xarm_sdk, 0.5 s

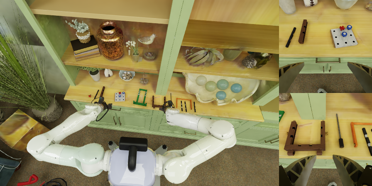R 489 -236 100, 64 -1 -77, -2 -100 -1, 29. L 470 284 131, 65 -4 -76, -5 -100 0, 78. Camera -100 -33 1222, 54 3 -84, 7 -100 1
right.set_servo_cartesian([488.6, -235.8, 100.2, -179.6, -39.8, -1.4])
right.set_gripper_position(316)
left.set_servo_cartesian([469.5, 284.3, 130.8, 179.9, -40.4, -3.0])
left.set_gripper_position(850)

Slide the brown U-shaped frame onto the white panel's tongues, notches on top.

right.set_servo_cartesian([543.7, -230.1, 69.4, -179.6, -40.2, -0.8])
right.set_gripper_position(304)
left.set_servo_cartesian([469.4, 284.4, 130.8, 180.0, -40.3, -3.1])
